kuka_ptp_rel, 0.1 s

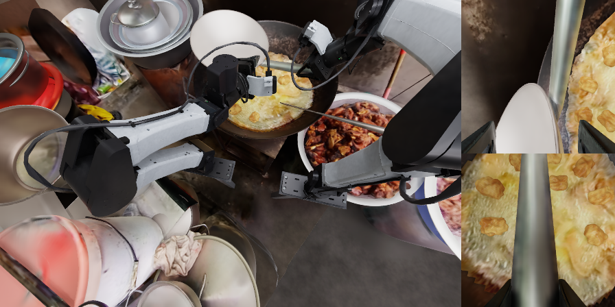R joints 4 91 71 -48 -32 -61, 347 -78 395, 27 56 -79, 94 -34 8, 31. L joints -23 57 18 25 -3 73, 314 65 417, 91 -34 -24, -32 -19 -93, 59. Camera -84 4 798, 26 19 -95, 24 -96 -12

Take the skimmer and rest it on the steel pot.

R: GRIP(0.0)
L: PTP_REL {A1 -0.67, A2 1.98, A3 -0.26, A4 2.88, A5 -0.03, A6 0.22}
L: GRIP(58.7)
